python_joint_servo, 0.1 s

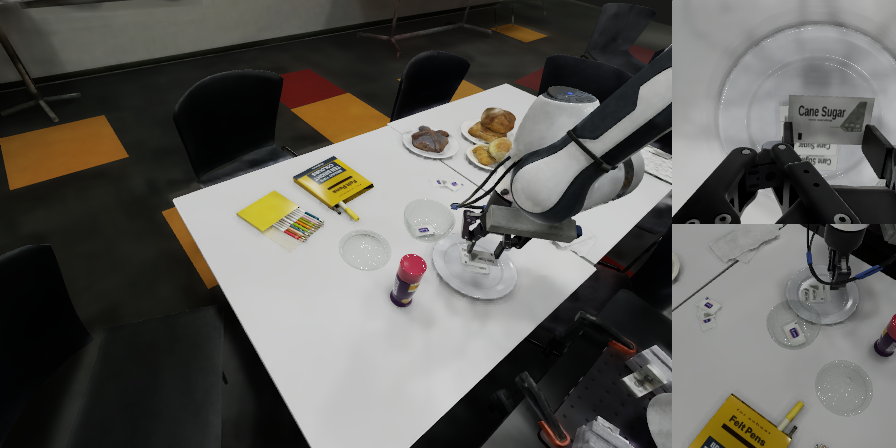R joints 10 14 -13 -151 10 163 35, 412 -36 74, -2 0 -100, 75 66 -1, 55. Camera 249 528 618, 53 -45 -72, -59 -80 7
arm.servo_j([0.170, 0.242, -0.222, -2.640, 0.173, 2.851, 0.617])
arm.gripper.move(0.055)

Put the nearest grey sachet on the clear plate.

arm.servo_j([0.106, 0.346, -0.123, -2.667, 0.261, 3.005, 0.531])
arm.gripper.move(0.015)
